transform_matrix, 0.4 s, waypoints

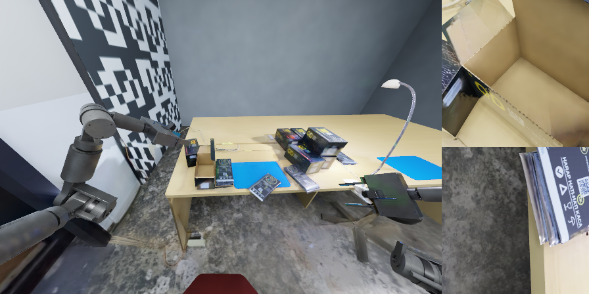R 396 -555 130, 52 41 -75, 82 0 57, 74. L 555 185 319, 62 -50 -61, -69 -71 -12, 74. Base. Camera 54 1 609, 83 0 -56, 1 -100 0
right matrix: -0.241 0.819 0.521 0.396 0.910 0.005 0.414 -0.555 0.336 0.574 -0.746 0.130; gripper: 0.074
left matrix: 0.374 -0.690 0.619 0.555 -0.493 -0.714 -0.498 0.185 0.786 -0.119 -0.607 0.319; gripper: 0.074
base: 0.000 0.000 0.000

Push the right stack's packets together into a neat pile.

right matrix: -0.242 0.819 0.521 0.396 0.910 0.005 0.414 -0.555 0.337 0.574 -0.746 0.130
left matrix: 0.375 -0.690 0.620 0.555 -0.493 -0.714 -0.497 0.185 0.785 -0.119 -0.608 0.319
base: 0.020 0.005 0.000
